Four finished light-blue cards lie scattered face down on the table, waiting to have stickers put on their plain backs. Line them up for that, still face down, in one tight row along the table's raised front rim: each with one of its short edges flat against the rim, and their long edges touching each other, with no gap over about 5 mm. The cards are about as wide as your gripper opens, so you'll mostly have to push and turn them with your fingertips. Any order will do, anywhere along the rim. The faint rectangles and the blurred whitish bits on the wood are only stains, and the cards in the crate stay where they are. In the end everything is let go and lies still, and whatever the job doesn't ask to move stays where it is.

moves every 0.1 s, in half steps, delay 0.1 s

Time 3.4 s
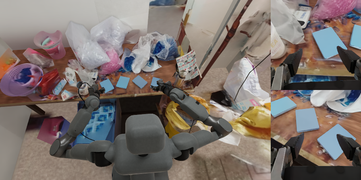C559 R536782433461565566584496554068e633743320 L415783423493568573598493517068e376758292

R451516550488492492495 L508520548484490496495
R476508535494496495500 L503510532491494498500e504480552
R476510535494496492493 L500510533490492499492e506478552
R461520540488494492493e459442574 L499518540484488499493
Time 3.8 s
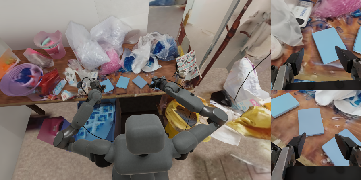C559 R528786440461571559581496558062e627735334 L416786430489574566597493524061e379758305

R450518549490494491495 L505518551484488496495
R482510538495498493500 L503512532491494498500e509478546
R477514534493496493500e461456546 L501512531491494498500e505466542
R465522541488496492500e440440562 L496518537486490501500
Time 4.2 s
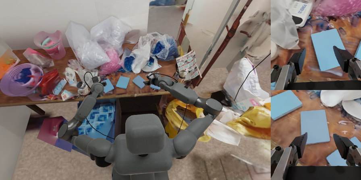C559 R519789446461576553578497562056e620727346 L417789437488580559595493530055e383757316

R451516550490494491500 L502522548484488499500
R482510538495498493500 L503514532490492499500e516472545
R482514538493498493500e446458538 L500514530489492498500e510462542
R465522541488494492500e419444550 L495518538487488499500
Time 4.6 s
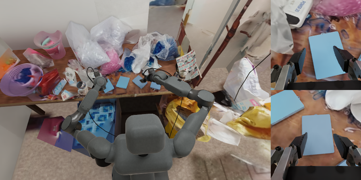C559 R511793453463582544576499565056e607717358 L417793445485585550593495537055e388752328

R457516550491494492500 L500520544486488498500
R483510542495500493500 L501516528489492498500e522466542
R489512533495500493500e440468524 L495510526493494499500e510458534
R483512528494498495500e436466523 L491510524493494502500
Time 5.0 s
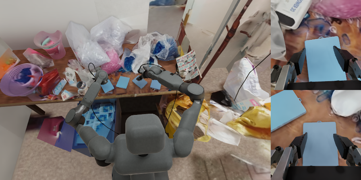C559 R502797460465586537573500569056e592710366 L418797451483590541590497543055e394747338

R484508529497498494500 L498512523492494500500
R493508526497500494500 L502510518493494499500e515468528
R492506520496500496500 L501506514496494499500e507460522
R494506516e456478509 L492502512496496502500
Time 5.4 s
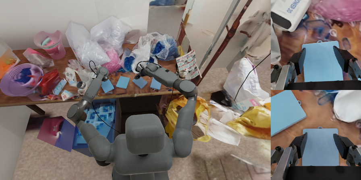C559 R498799464467588533571501570056e581706370 L418799455483592536588498547055e397742343

R498502517500500497500 L498504511
R499502516498498496500 L502506510497498500500
R495502514 L500506508497498500500e506462517
R495506514499500499500e461484505 L500504508494498500500e504452517
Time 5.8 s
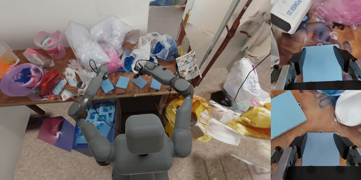C559 R496799466467589531571501571056e574704371 L419801457483593534587498549055e399739346

R499508507e463476502 L488496508
R509500508 L493498505
R509496508
hold
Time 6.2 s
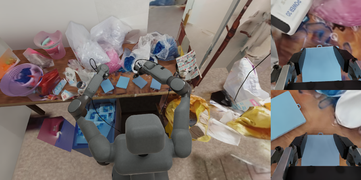C559 R495801467468590530570501571056e569701372 L417801458481593532587500550055e400733348

hold
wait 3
R491522510 L495522514
R480546522 L486546528
R486562515 L482558516
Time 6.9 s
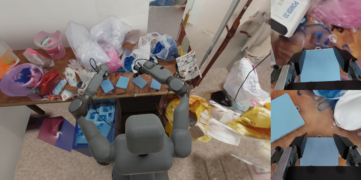C559 R494802469467589531570501571056e567703372 L417803461482593533587499549055e401734349

R498558509 L486558503e507500504
R518530498500514497500 L505534483497498500500e491492495
R530512485497526497500 L513508463494500500500
R529502475496530499500 L518496468
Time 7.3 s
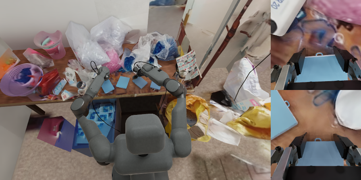C559 R496811471471590533576500565056e565708373 L417812460482594530587500550055e402734349

R524500473496532499500e522474493 L516498477499504499500
R520500467496530499500e514472494 L518502487499518499500e480478490
R527500471496530496500 L515504492499530499500e478472488
R523504472496528499500 L508498494499534501500
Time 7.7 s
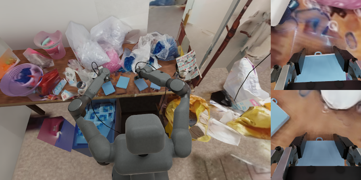C559 R502811466481591537590501544056e570704372 L422811456487594531591499541055e398731347

R513500477497522500500 L510500493499534501500
R512500478496522499500 L512500490499534501500
R511498483497524500500 L499498486497536506500
R509498484499528499500 L491498483497524506500
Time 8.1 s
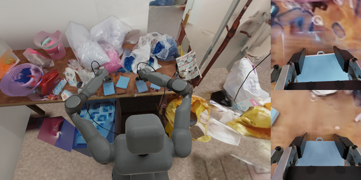C559 R506811462489592537597501526056e572704372 L427811455497594533599497516055e396718347

R514500485499530499500 L486498479497514506500
R504500484497520500500e518530501 L497476486499506501500
R501502482497510500500e527538500 L494452492
R495486485497504503500 L523458510503502503500e529444510
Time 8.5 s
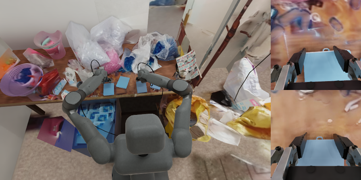C559 R510810460497592538600500508056e574705372 L426808453499595532600499508055e398705347

R494464489 L552474526507502504500e539468522
R494460495 L553490522506502503500
R526468505501508501500e534518493 L550492522506500500500
R557480509499516501500e549530491 L554490527507500501500
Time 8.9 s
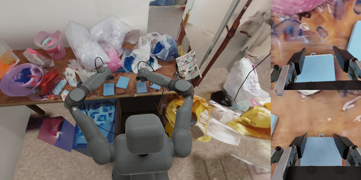C559 R509805458497593537600501507056e576705371 L434803456498594535600500507055e403698350

R563490506497516503500 L559492527507502501500
R560490509499516501500 L559496524506500500500
R566488511499516501500 L558498526508498500500
R563488511500516500500e536528490 L556498525508500500500
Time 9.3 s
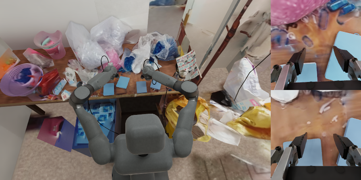C559 R523802460501593536600501494056e585709369 L446800463497592540600500507055e410699354

R567490513500518500500e536536490 L558502523506500500500
R558500507497516503500 L556500527506500500500
R560500509497514500500 L553502525506500500500
R537498507499510501500 L530502514e510526509
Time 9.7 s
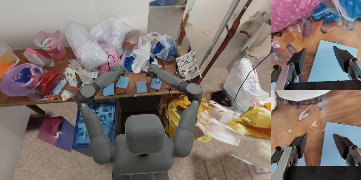C559 R537800463505593535598501483056e591713367 L458800468497590544600500507055e417700358

R530500506500508500500e515526495 L525504512503500500500e505528507
R531500504500508500500e517532494 L527506512
R528506502499508501500 L527504512503500500500
R526504505499506501500 L523502510
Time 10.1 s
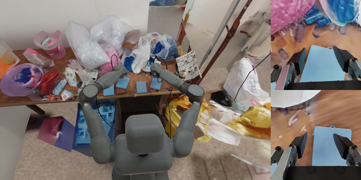C559 R543800464508593535597501477056e594716366 L463800471497589546600500507055e420704360

R521502503500506500500 L514504508503500500500
R520502502 L513504507e502518504
R516504501500504500500e506518497 L513504507e502518504
R516504501e506520497 L516504504501500499500
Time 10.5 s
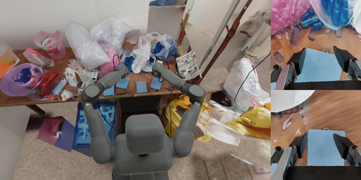C559 R547800465509593535596501473056e596716365 L466800472496588548600500507055e422706361

R514506499499504501500 L513504507
R513502501 L513504504
R507502501 L507504501
R503502500
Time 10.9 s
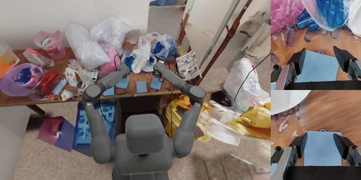C559 R550800465509593534596501471056e597718364 L469800473497587548600500506055e424707362

hold
hold
hold
hold
hold
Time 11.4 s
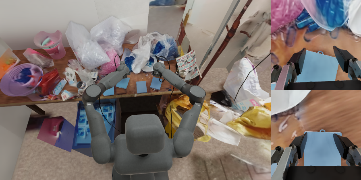C559 R550801465509594534596501471056e596719365 L469801473497588548600500506055e424708362

hold
R508524515 L498524517
R513548531 L497548533
R512558522 L497558521
R509554511 L493554510
R495530490497486500500 L485530481497498500500
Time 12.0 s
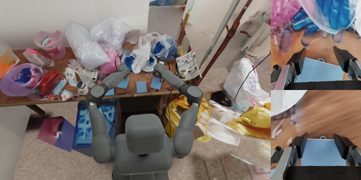C559 R551809469509594534596501471056e594722366 L469809478497587549600500506055e427713363

R483510471494472500500 L478512453494500500500
R482500470496472499500 L479500440490502499500
R480496474497474500500 L485496440490500499500e448490480
R483498477497472500500 L496498439490502499500e455494481
